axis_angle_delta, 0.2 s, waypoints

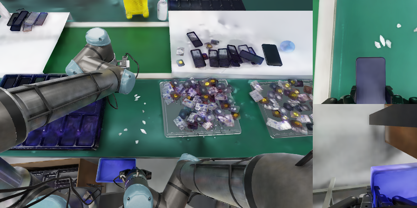R 147 95 -14, 34 16 -93, 0 99 17, 7. L 536 201 66, 0 0 -100, -100 -7 0, 52. Camera 79 1 763, 46 0 -89, 0 -100 0

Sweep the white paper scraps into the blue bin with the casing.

right position: 0.0 0.0 0.0; rotation: 0.81 0.58 -0.10 0.1; gripper: 0.0
left position: -10.8 -1.7 -1.0; rotation: 0.00 0.00 -1.00 3.0; gripper: 3.8
